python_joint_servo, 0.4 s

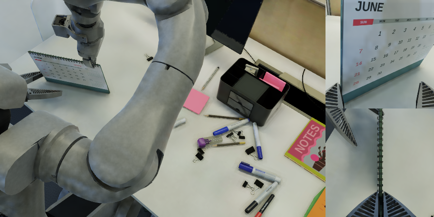R joints 40 0 -109 -96 76 -57 20, 418 172 189, 13 20 -97, 95 26 19, 4. L joints 133 43 -20 -110 -44 -8 -23, 361 334 52, 82 -39 -43, -37 -92 14, 120. Camera -159 -395 1074, 50 27 -82, 48 -88 1
right.servo_j([0.693, -0.003, -1.902, -1.679, 1.327, -0.988, 0.354])
right.gripper.move(0.004)
left.servo_j([2.315, 0.753, -0.348, -1.917, -0.767, -0.144, -0.400])
left.gripper.move(0.120)

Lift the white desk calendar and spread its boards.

right.servo_j([0.691, 0.006, -1.911, -1.651, 1.307, -0.977, 0.383])
right.gripper.move(0.001)
left.servo_j([2.294, 0.766, -0.342, -1.918, -0.774, -0.123, -0.399])
